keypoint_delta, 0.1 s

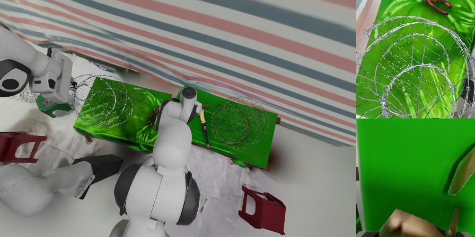R 54 838 247, 0 100 -1, 93 0 -37, 50. L -474 528 269, 0 100 0, 7 0 -100, 14. Camera 900, 0 98 22, 100 0 0

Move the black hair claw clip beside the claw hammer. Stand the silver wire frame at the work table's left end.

R501500502505500498494500503 L500500500499500506500500494
